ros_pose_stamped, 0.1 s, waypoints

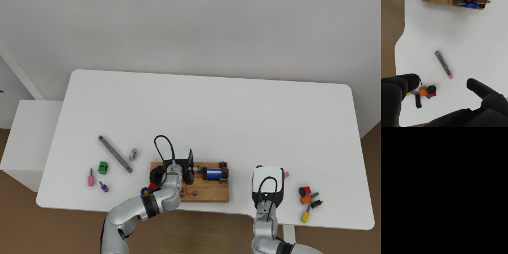R 314 -260 169, 31 -23 -92, 95 12 29, 64, tips -9 70 197, -14 154 200, -17 98 120, -37 101 116, -58 103 121. L 399 -34 77, 4 -27 -96, 100 -1 4, 10, tips -6 90 194, -6 116 197, 5 92 124, 26 97 121, 46 101 126. Camera -3 -30 1193, 45 0 -89, 0 -100 0
right_pose: {position: {x: 0.3143, y: -0.2599, z: 0.1690}, orientation: {x: 0.662, y: 0.724, z: 0.021, w: 0.194}}
right_gripper: {position: 0.0645}
right_thumb: {thumb_x: -0.0092, thumb_y: 0.0697, thumb_z: 0.1971}
right_index: {index_x: -0.0143, index_y: 0.1535, index_z: 0.1999}
right_middle: {middle_x: -0.0169, middle_y: 0.0979, middle_z: 0.1202}
right_ring: {ring_x: -0.0375, ring_y: 0.1009, ring_z: 0.1162}
right_little: {little_x: -0.0579, little_y: 0.1028, little_z: 0.1206}
left_pose: {position: {x: 0.3993, y: -0.0341, z: 0.0768}, orientation: {x: 0.704, y: 0.696, z: -0.080, w: 0.111}}
left_gripper: {position: 0.0103}
left_thumb: {thumb_x: -0.0059, thumb_y: 0.0902, thumb_z: 0.1941}
left_index: {index_x: -0.0056, index_y: 0.1163, index_z: 0.1968}
left_middle: {middle_x: 0.0052, middle_y: 0.0919, middle_z: 0.1244}
left_ring: {ring_x: 0.0255, ring_y: 0.0974, ring_z: 0.1213}
left_little: {little_x: 0.0455, little_y: 0.1006, little_z: 0.1259}

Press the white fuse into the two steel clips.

right_pose: {position: {x: 0.3119, y: -0.2835, z: 0.1719}, orientation: {x: 0.671, y: 0.701, z: -0.016, w: 0.239}}
right_gripper: {position: 0.0713}
right_thumb: {thumb_x: -0.0093, thumb_y: 0.0707, thumb_z: 0.1969}
right_index: {index_x: -0.0143, index_y: 0.1532, index_z: 0.1999}
left_pose: {position: {x: 0.4071, y: -0.0290, z: 0.0727}, orientation: {x: 0.692, y: 0.710, z: -0.069, w: 0.109}}
left_gripper: {position: 0.0000}
left_thumb: {thumb_x: -0.0059, thumb_y: 0.0899, thumb_z: 0.1942}
left_index: {index_x: -0.0056, index_y: 0.1164, index_z: 0.1968}
